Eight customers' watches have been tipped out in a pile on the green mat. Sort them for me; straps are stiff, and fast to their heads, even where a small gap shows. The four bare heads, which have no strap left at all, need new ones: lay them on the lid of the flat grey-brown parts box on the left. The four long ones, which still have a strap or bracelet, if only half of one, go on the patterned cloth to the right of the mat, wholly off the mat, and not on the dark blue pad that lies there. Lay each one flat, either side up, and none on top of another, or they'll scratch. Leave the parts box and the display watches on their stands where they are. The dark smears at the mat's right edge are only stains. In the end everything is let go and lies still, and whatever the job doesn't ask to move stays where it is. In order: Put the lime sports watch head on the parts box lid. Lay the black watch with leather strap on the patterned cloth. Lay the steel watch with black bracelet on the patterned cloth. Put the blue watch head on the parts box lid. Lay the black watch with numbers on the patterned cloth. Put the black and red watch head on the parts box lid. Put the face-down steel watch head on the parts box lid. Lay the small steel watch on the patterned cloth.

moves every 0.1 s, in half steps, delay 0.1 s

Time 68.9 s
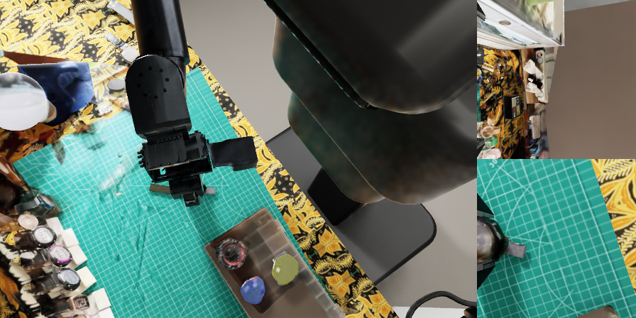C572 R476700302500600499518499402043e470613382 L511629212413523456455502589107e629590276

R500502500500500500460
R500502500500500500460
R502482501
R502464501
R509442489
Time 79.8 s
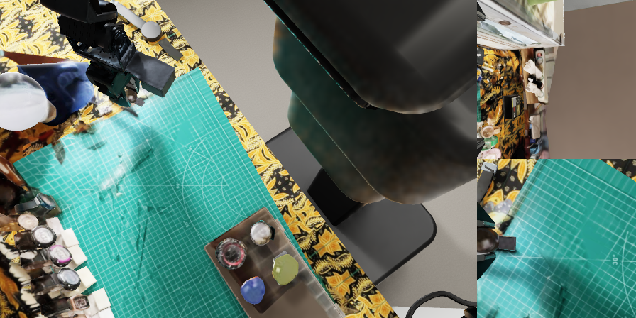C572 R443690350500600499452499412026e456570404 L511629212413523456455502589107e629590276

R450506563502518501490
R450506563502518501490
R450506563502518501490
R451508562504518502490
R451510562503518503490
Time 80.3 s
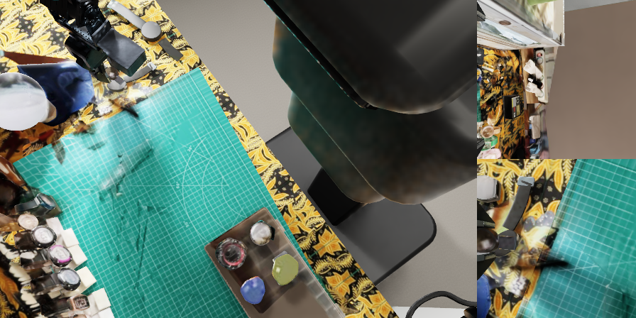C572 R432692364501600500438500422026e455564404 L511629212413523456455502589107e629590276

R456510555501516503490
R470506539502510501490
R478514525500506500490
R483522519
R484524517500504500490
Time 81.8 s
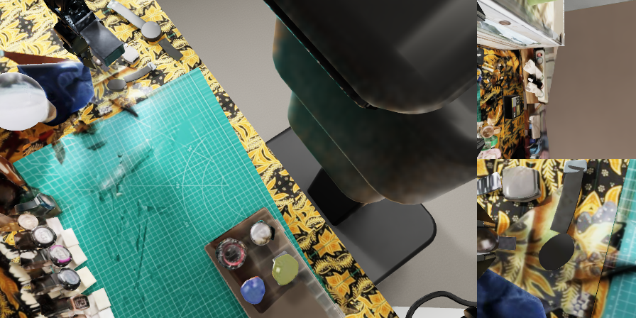C572 R422702377500600500429500429026e457573404 L511629212413523456455502589107e629590276

R498502499500500500510
hold
hold
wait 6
R500474496
R501448494
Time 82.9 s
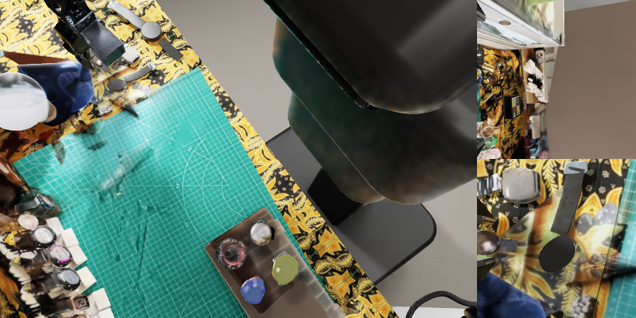C572 R422701378500600501429501430035e457572404 L511629212413523456455502589107e629590276

R508434482500500500540
R519436476503500499540
R525446467503498499540
R524454469503498499535
R518468479501498498523
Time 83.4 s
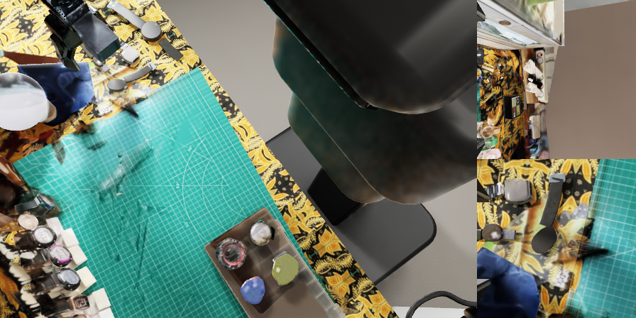C572 R424687371499600500429499430083e454559404 L511629212413523456455502589107e629590276

R511480490501500498512
R506492501
R507498503
R507500505
R507500505
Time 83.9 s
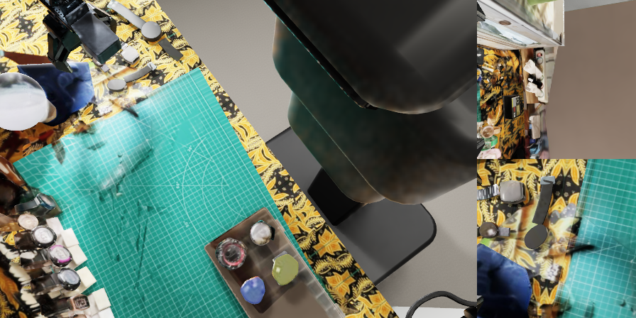C572 R425684368499600500429499430101e453555403 L511629212413523456455502589107e629590276

R507500505
R505500504
R505500504
R505500504
R503500503
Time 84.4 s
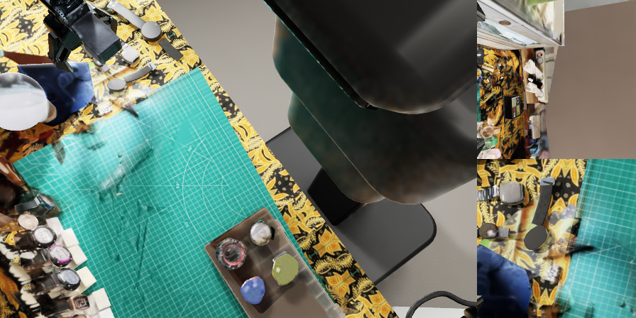C572 R426684368499600500429500430101e453555403 L511629212413523456455502589107e629590276

R503500503
R503500503
R503500503
R503500503
hold
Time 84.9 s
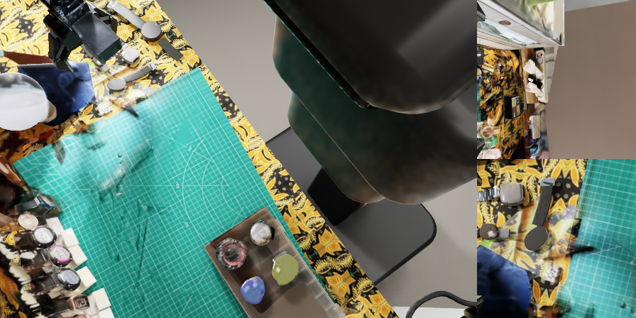C572 R426684368499600501429500430101e453555403 L511629212413523456455502589107e629590276

hold
hold
hold
hold
hold
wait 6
done
